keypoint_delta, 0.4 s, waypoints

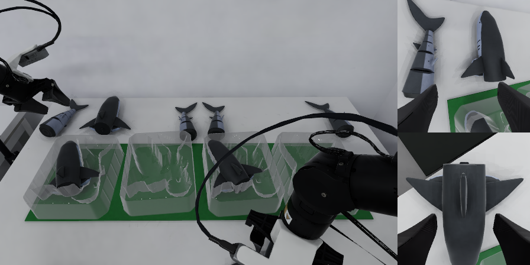R 145 457 160, -3 100 -4, -86 -1 51, 65. L -373 395 505, 39 84 39, 92 -40 -7, 71. Camera 507, 0 70 72, 100 0 0

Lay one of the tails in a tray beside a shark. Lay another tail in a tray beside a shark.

R486427550472505491521493554 L492499509441556480422487513
